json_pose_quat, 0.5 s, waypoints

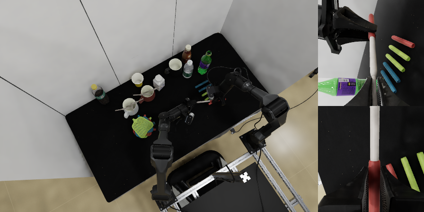R 298 -207 128, -7 36 -93, 94 -30 -18, 13. L 336 -97 142, 9 -94 -32, -28 29 -92, 5. Camera 85 254 1362, 26 -13 -96, -49 -87 -1
{"right": {"position": [0.298, -0.207, 0.128], "rotation": [0.169, -0.803, -0.566, -0.079], "gripper": 0.013}, "left": {"position": [0.336, -0.097, 0.142], "rotation": [0.047, 0.140, -0.801, 0.580], "gripper": 0.005}}

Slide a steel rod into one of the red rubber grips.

{"right": {"position": [0.299, -0.208, 0.130], "rotation": [0.166, -0.807, -0.561, -0.077], "gripper": 0.011}, "left": {"position": [0.335, -0.102, 0.143], "rotation": [0.049, 0.140, -0.797, 0.586], "gripper": 0.002}}
